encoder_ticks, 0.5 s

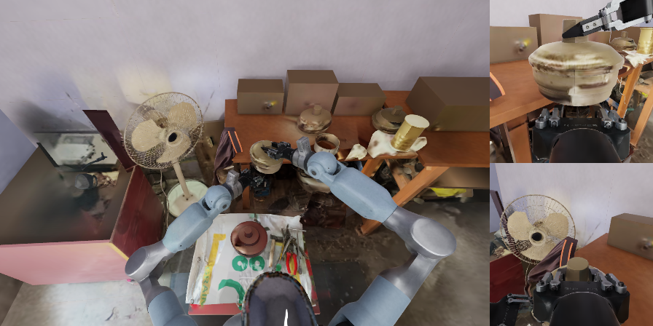R joints -114 -43 99 88 111 -26 3, 705 -77 671, 76 55 -35, 59 -80 3, 41. L joints -14 -56 27 -97 -81 41 -15, 664 -57 548, 69 -65 -32, -69 -73 1, 49. Camera -41 58 1379, 68 -4 -74, -7 -100 -1
755,1554,3178,3054,3315,1757,2087,41,1893,1411,2358,947,1126,2509,1872,49

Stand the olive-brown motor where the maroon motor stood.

749,1501,3127,2918,3309,1758,1976,0,1792,1344,2445,1098,1124,2441,1932,48
